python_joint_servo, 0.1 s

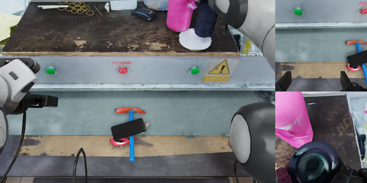R joints 22 7 -24 -88 3 123 -1, 718 -255 507, 48 -2 -88, -4 -100 0, 72. L joints 5 -63 7 -161 1 125 9, 350 304 395, 47 -2 -88, -2 -100 2, 88. Camera -2 7 933, 59 0 -80, 0 -100 0
right.servo_j([0.383, 0.128, -0.420, -1.529, 0.054, 2.147, -0.018])
right.gripper.move(0.072)
left.servo_j([0.081, -1.107, 0.117, -2.805, 0.010, 2.187, 0.152])
left.gripper.move(0.088)

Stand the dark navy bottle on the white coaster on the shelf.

right.servo_j([0.375, 0.184, -0.410, -1.518, 0.101, 2.221, -0.064])
right.gripper.move(0.032)
